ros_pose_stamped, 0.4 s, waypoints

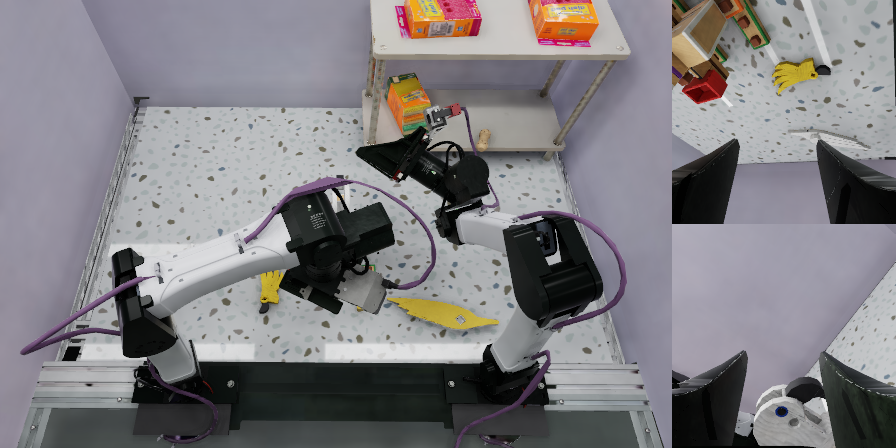R 368 -40 284, 46 84 28, 56 -3 -83, 58. L 157 65 225, 19 0 -98, -89 43 -17, 64. Camera -170 15 961, 49 0 -87, 0 -100 1
right_pose: {position: {x: 0.3678, y: -0.0405, z: 0.2837}, orientation: {x: -0.600, y: -0.011, z: -0.395, w: 0.696}}
right_gripper: {position: 0.0580}
left_pose: {position: {x: 0.1566, y: 0.0645, z: 0.2248}, orientation: {x: -0.533, y: 0.841, z: -0.051, w: 0.078}}
left_gripper: {position: 0.0641}

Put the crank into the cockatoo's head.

right_pose: {position: {x: 0.3677, y: -0.0405, z: 0.2837}, orientation: {x: -0.600, y: -0.011, z: -0.395, w: 0.696}}
right_gripper: {position: 0.0585}
left_pose: {position: {x: 0.1458, y: 0.0032, z: 0.2001}, orientation: {x: -0.290, y: 0.957, z: -0.017, w: 0.026}}
left_gripper: {position: 0.0646}
